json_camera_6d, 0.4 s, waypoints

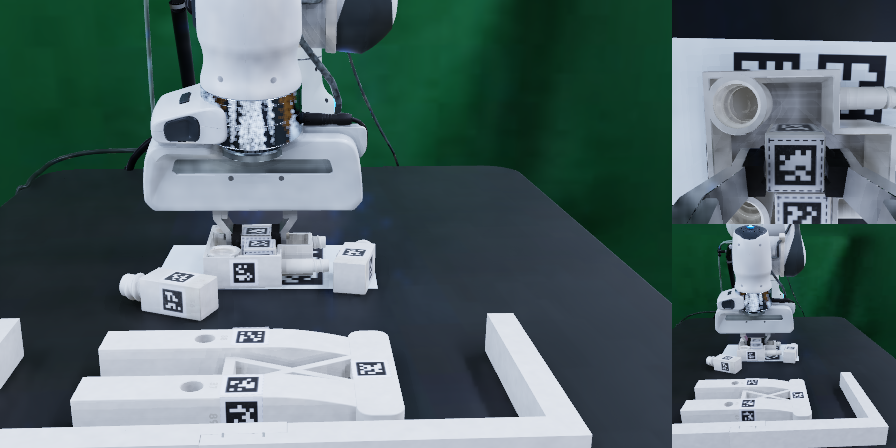R -77 10 783, -2 86 52, 100 0 4, 29. Camera 277, 0 -96 -29
{"arm": {"position": [-0.077, 0.010, 0.783], "rotation": [-0.041, -0.518, 0.854, 0.999, -0.005, 0.045], "gripper": 0.029}}

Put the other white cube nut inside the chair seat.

{"arm": {"position": [-0.078, 0.012, 0.783], "rotation": [-0.050, -0.519, 0.853, 0.999, -0.016, 0.049], "gripper": 0.000}}
